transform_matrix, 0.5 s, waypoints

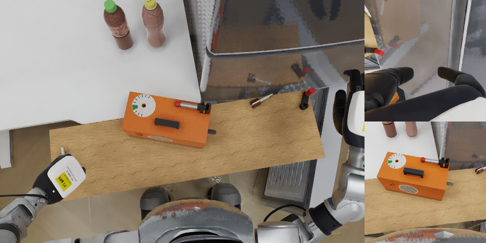R 318 -363 282, 80 -5 -60, 60 1 80, 38, tips -19 95 190, -19 148 198, -18 100 111, -38 101 108, -57 106 101. L 149 368 45, 8 31 -95, 60 -78 -21, 39, tips 10 95 192, 12 150 197, 12 102 112, 31 108 109, 50 113 101. Camera 117 22 891, 21 -1 -98, -5 -100 0
right matrix: 0.028 0.601 0.799 0.318 0.999 0.014 -0.045 -0.363 -0.038 0.799 -0.600 0.282; gripper: 0.038; thumb: -0.019 0.095 0.190; index: -0.019 0.148 0.198; middle: -0.018 0.100 0.111; ring: -0.038 0.101 0.108; little: -0.057 0.106 0.101
left matrix: 0.798 0.598 0.075 0.149 0.551 -0.775 0.309 0.368 0.243 -0.205 -0.948 0.045; gripper: 0.039; thumb: 0.010 0.095 0.192; index: 0.012 0.150 0.197; middle: 0.012 0.102 0.112; ring: 0.031 0.108 0.109; little: 0.050 0.113 0.101

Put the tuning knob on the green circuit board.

right matrix: 0.026 0.601 0.799 0.318 0.999 0.015 -0.044 -0.362 -0.038 0.799 -0.600 0.281; gripper: 0.040; thumb: -0.019 0.096 0.190; index: -0.019 0.147 0.197; ring: -0.038 0.101 0.107
left matrix: 0.928 0.273 0.252 0.129 0.200 -0.939 0.278 0.364 0.313 -0.207 -0.927 0.033; gripper: 0.046
